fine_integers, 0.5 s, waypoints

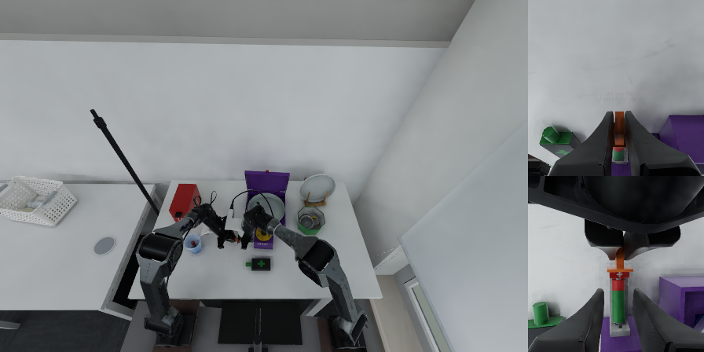R 312 74 78, 10 26 -96, 99 -6 9, 24. L 320 123 37, -5 -45 -89, 100 -4 -4, 9. Camera -96 -5 934, 66 -1 -75, 1 -100 2
31224,7443,7776,-21711,-20704,-3792,2435,32034,12315,3700,20069,19572,-5204,876

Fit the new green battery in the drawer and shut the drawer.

31432,7907,8247,-21609,-20639,-4092,2465,32027,12303,3701,20071,19570,-5206,270
